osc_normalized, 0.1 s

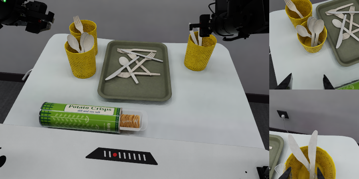R 436 -227 159, 81 13 -58, 16 -99 0, 30. L 263 209 246, 64 -23 -73, -34 -94 0, 35. Camera -166 -13 507, 68 0 -73, 4 -100 3

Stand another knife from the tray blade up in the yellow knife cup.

[-0.034, 0.027, 0.033, -0.050, 0.036, 0.041, 0.30, 0.000, 0.000, 0.000, 0.000, 0.000, 0.000, 0.18]
